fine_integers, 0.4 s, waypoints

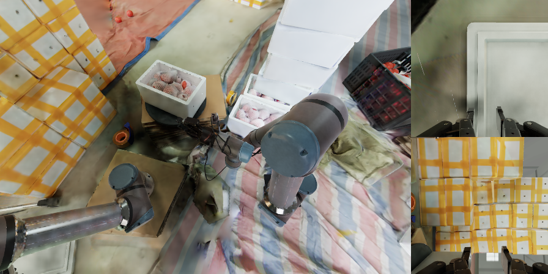R 211 143 441, 44 90 -1, 1 0 100, 42. L -406 842 92, 0 0 -100, 97 23 0, 32. Camera -181 33 1061, 47 0 -88, 2 -100 1
21141,14318,44081,4735,19747,19650,4222,-40566,84240,9241,19450,24641,-51,3203

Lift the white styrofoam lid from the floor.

21141,14318,44081,4724,19739,19655,4205,-41026,84230,3815,19448,24645,-48,3201
